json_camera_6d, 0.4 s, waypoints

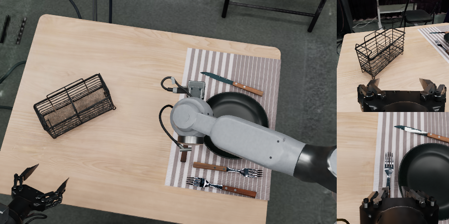R 75 33 1274, 7 7 99, 99 8 -8, 29. L -300 157 1143, 34 -49 80, 91 38 -16, 88. Camera 1285, 0 -33 -95
{"right": {"position": [0.075, 0.033, 1.274], "rotation": [0.081, -0.995, 0.066, 0.994, 0.076, -0.078], "gripper": 0.029}, "left": {"position": [-0.300, 0.157, 1.143], "rotation": [0.223, -0.785, -0.578, 0.913, 0.376, -0.158], "gripper": 0.088}}

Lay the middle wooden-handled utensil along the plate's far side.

{"right": {"position": [0.057, 0.059, 1.284], "rotation": [0.165, -0.983, 0.079, 0.983, 0.157, -0.096], "gripper": 0.030}, "left": {"position": [-0.300, 0.157, 1.143], "rotation": [0.223, -0.785, -0.578, 0.913, 0.376, -0.158], "gripper": 0.088}}
